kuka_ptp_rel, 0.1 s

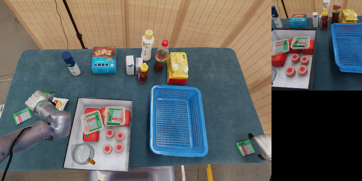R joints -1 -62 -4 -66 -93 68 -3, 198 -602 62, -1 0 -100, 99 11 -1, 69, tips -22 81 126, -36 138 136, -34 80 85, -48 80 71, -62 79 58. L joints -78 -83 -6 -69 -48 66 45, 515 341 95, 19 -17 -97, 68 74 0, 5, tips -9 95 107, 8 108 136, 19 78 94, 34 77 79, 51 79 68. Camera 199 -22 831, 41 -7 -91, -12 -99 2

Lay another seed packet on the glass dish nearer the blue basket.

R: PTP_REL {A1 -0.01, A2 -0.66, A3 0.00, A4 0.74, A5 0.00, A6 -0.01, A7 0.06}
R: GRIP(75.0)
L: GRIP(0.3)
